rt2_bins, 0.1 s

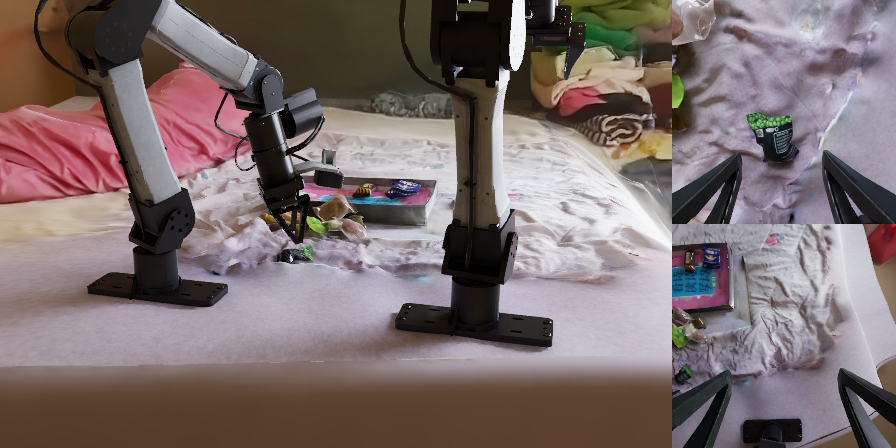R 268 -273 309, 48 -1 -88, -1 -100 1, 98. L 188 83 53, 9 -23 -97, -88 -47 3, 71. Camera -917 -303 420, 92 26 -29, 27 -96 0

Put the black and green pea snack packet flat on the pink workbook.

0 128 128 128 128 128 128 0 127 128 128 128 128 128 74
